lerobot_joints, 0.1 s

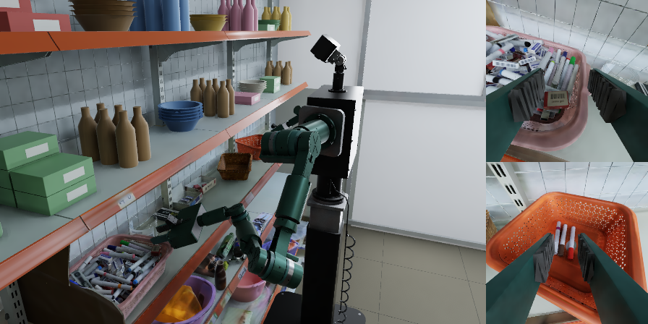R joints 104 -68 -27 -102 -147 -84 147, 459 -750 133, 81 -9 -58, -12 -99 -1, 28. L joints 100 46 -55 -119 39 68 -100, 430 524 135, 90 16 -41, 25 -95 18, 49. Camera -225 1396 779, 35 -87 -34, -93 -37 0
{"right_j1.pos": 104.0, "right_j2.pos": -67.8, "right_j3.pos": -27.3, "right_j4.pos": -101.9, "right_j5.pos": -147.4, "right_j6.pos": -84.4, "right_j7.pos": 146.9, "right_grip.pos": 35, "left_j1.pos": 99.8, "left_j2.pos": 46.2, "left_j3.pos": -55.2, "left_j4.pos": -118.7, "left_j5.pos": 38.5, "left_j6.pos": 68.4, "left_j7.pos": -100.5, "left_grip.pos": 61}

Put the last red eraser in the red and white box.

{"right_j1.pos": 104.0, "right_j2.pos": -67.8, "right_j3.pos": -27.3, "right_j4.pos": -101.9, "right_j5.pos": -147.4, "right_j6.pos": -84.4, "right_j7.pos": 146.9, "right_grip.pos": 35, "left_j1.pos": 100.4, "left_j2.pos": 45.7, "left_j3.pos": -55.7, "left_j4.pos": -118.8, "left_j5.pos": 38.4, "left_j6.pos": 68.3, "left_j7.pos": -100.8, "left_grip.pos": 61}
